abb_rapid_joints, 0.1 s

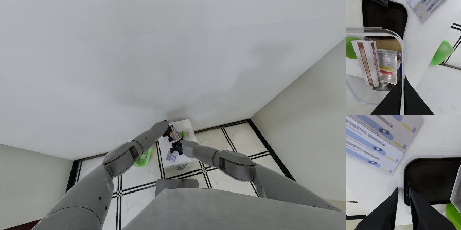R joints -31 -12 89 45 15 -26 34, 422 -22 15, 8 1 -100, 97 23 8, 24. L joints 33 18 -65 -48 -63 -26 49, 551 108 107, 2 -6 -100, -46 89 -6, 3. Torso joints -65. Base. Camera 160 58 1074, 54 -1 -84, 0 -100 0
T_ROB_R: MoveAbsJ [-30.9,-11.9,88.9,45.0,14.5,-26.4,33.7], vmax, fine, tool0;
T_ROB_R: g_MoveTo 23.8;
T_ROB_L: MoveAbsJ [32.6,17.9,-65.2,-47.8,-63.2,-25.9,48.9], vmax, fine, tool0;
T_ROB_L: g_MoveTo 2.7;
Set_torso [-65.0];
Set_base [0.0,0.0,0.0];

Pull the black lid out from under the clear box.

T_ROB_R: MoveAbsJ [-30.9,-11.5,88.7,44.1,14.5,-26.0,33.7], vmax, fine, tool0;
T_ROB_R: g_MoveTo 24.1;
T_ROB_L: g_MoveTo 0.0;
